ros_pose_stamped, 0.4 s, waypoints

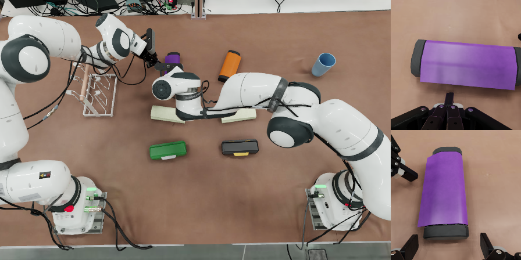R 523 141 22, 59 -3 -81, -2 -100 2, 88. L 637 215 26, 2 -53 -85, -100 -5 1, 0. Camera -97 36 1024, 35 0 -94, -1 -100 -1
right_pose: {position: {x: 0.5228, y: 0.1414, z: 0.0223}, orientation: {x: 0.951, y: -0.009, z: 0.309, w: 0.012}}
right_gripper: {position: 0.0883}
left_pose: {position: {x: 0.6373, y: 0.2151, z: 0.0260}, orientation: {x: 0.699, y: -0.661, z: 0.196, w: 0.191}}
left_gripper: {position: 0.0002}

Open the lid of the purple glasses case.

right_pose: {position: {x: 0.5239, y: 0.1460, z: 0.0192}, orientation: {x: 0.951, y: -0.006, z: 0.309, w: 0.005}}
right_gripper: {position: 0.0784}
left_pose: {position: {x: 0.6392, y: 0.2150, z: 0.0199}, orientation: {x: 0.698, y: -0.664, z: 0.193, w: 0.186}}
left_gripper: {position: 0.0000}
